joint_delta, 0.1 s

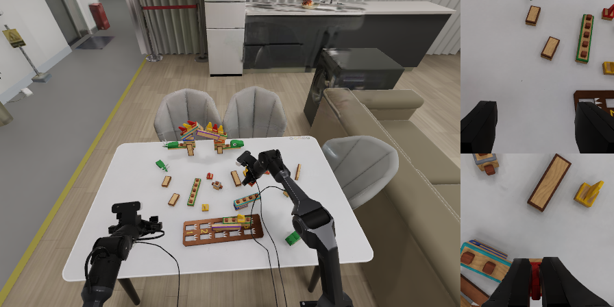R joints 19 127 -121 6 67 -28, 497 -95 150, 31 21 -93, 70 -71 7, 5. L joints 3 55 -46 0 43 -1, 269 301 233, 68 3 -73, 4 -100 -1, 60. Camera -68 23 907, 69 -3 -72, -5 -100 0

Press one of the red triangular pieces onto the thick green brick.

R547432551515500436495
